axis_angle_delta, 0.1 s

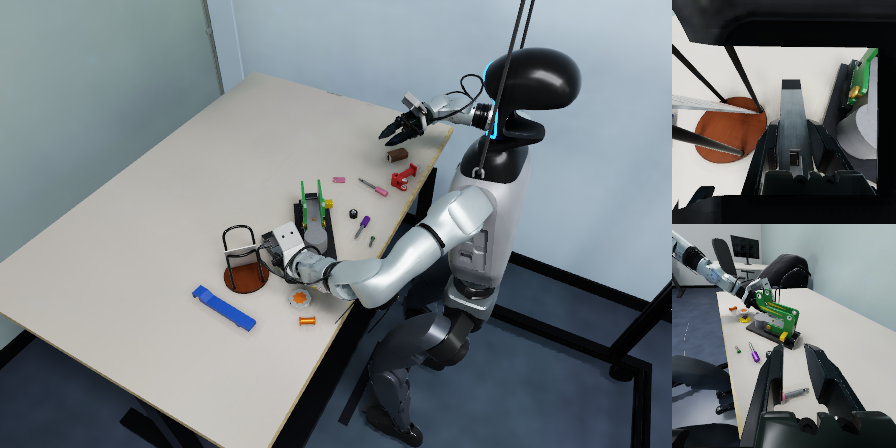R 273 -143 175, 45 87 -22, 89 -43 12, 23. L 352 201 41, 76 -38 -52, -45 -90 1, 30. Camera -94 711 843, 35 -59 -73, -86 -52 1

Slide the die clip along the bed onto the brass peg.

right position: 0.1 0.8 -0.5; rotation: -0.57 -0.79 -0.21 12.3; gripper: 2.2
left position: -0.2 -0.2 3.7; rotation: -0.23 -0.94 0.25 1.7; gripper: 0.0
